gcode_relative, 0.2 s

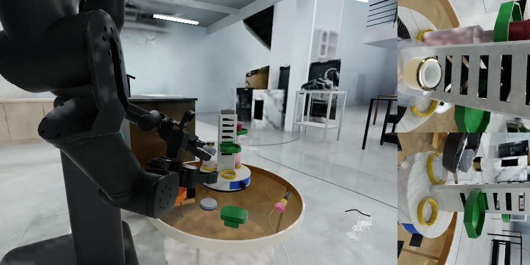R 304 -138 109, 82 51 -25, 53 -85 0, 94. L 418 3 104, 60 -68 -43, -75 -66 0, 66. Camera -2 -698 377, 44 87 -21, 89 -45 1

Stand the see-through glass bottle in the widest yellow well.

T1 G91 G1 X0.1 Y0.3 Z0.2
T2 G91 G1 X0.9 Y-1.1 Z-2.1 A0.0 B0.0 C0.0 S50.9
